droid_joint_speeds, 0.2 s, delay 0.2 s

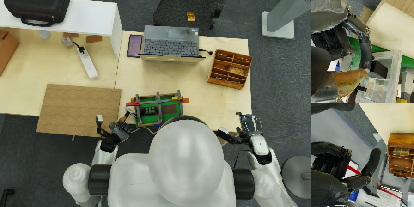R joints 21 -36 -4 -129 57 13 15, 289 -341 189, 42 5 -91, 90 11 42, 58, tips 24 99 131, 18 162 138, 2 107 74, -19 110 78, -39 109 74. L joints 4 3 -7 -90 72 21 22, 337 222 65, 82 -53 23, -11 25 96, 2, tips 56 -120 108, 53 -130 124, 28 -105 67, 7 -114 72, -12 -119 68. Camera -21 46 1323, 33 1 -94, 3 -100 0

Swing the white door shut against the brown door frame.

[0.00, 0.00, 0.00, 0.00, 0.00, 0.00, 0.00, 0.35, 0.000, 0.000, 0.000, 0.000, 0.000, 0.000, 0.000, 0.000, 0.000, 0.000, 0.000, 0.000, 0.000, 0.000, 0.000, -0.08, 0.00, 0.00, 0.06, 0.00, 0.02, 0.01, 0.97, 0.000, 0.000, 0.000, 0.000, 0.000, 0.000, 0.000, 0.000, 0.000, 0.000, 0.000, 0.000, 0.000, 0.000, 0.000]
